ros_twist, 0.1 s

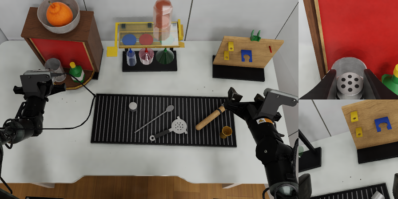R 322 -317 270, 86 3 -51, -13 -96 -27, 80. L 444 322 176, 95 5 -31, 5 -100 0, 25. Camera -2 -38 1001, 39 0 -92, 0 -100 0

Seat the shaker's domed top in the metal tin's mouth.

right_twist: {linear: {x: -0.115, y: -0.024, z: -0.013}, angular: {x: -0.53, y: 0.13, z: 0.39}}
right_gripper: {position: 0.080}
left_twist: {linear: {x: 0.004, y: -0.007, z: -0.005}, angular: {x: 0.00, y: 0.00, z: 0.00}}
left_gripper: {position: 0.015}
